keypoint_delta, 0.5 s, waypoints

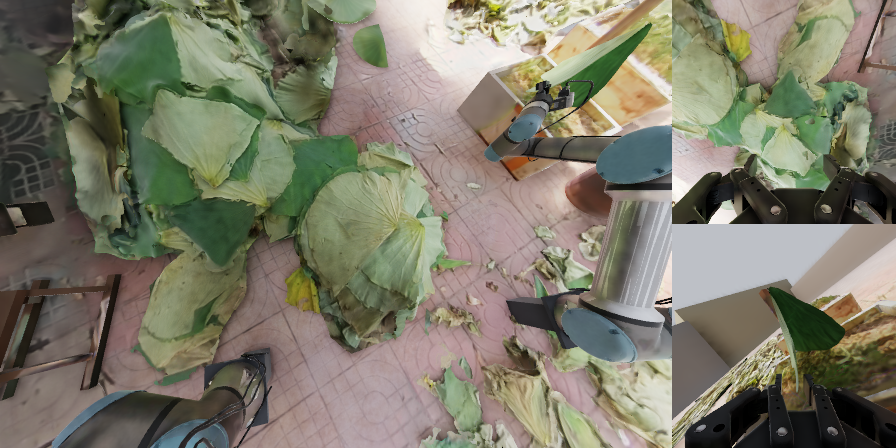R 893 511 725, 66 10 74, 55 61 -57, 32. L -336 211 63, -7 87 49, -99 -1 -13, 88. Camera 826, 8 96 28, 100 -8 0

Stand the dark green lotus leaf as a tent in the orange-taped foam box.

R484470482479476522522525477
